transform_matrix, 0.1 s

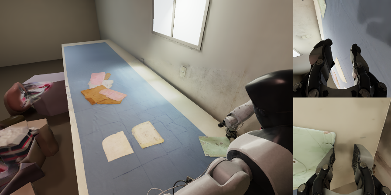R 365 -399 20, -2 -28 -96, -12 -95 28, 34. L 190 196 65, 45 -77 -45, -22 39 -89, 33. Camera -166 680 1077, 76 -35 -55, -42 -91 0
right matrix: 0.992 -0.124 -0.022 0.365 -0.125 -0.951 -0.283 -0.399 0.014 0.283 -0.959 0.020; gripper: 0.034
left matrix: -0.867 -0.223 0.445 0.190 -0.498 0.390 -0.774 0.196 -0.001 -0.893 -0.449 0.065; gripper: 0.033

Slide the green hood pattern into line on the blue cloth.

right matrix: 0.992 -0.124 -0.025 0.363 -0.126 -0.950 -0.286 -0.403 0.012 0.286 -0.958 0.020; gripper: 0.036
left matrix: -0.867 -0.222 0.445 0.190 -0.497 0.389 -0.775 0.197 -0.001 -0.894 -0.448 0.065; gripper: 0.034
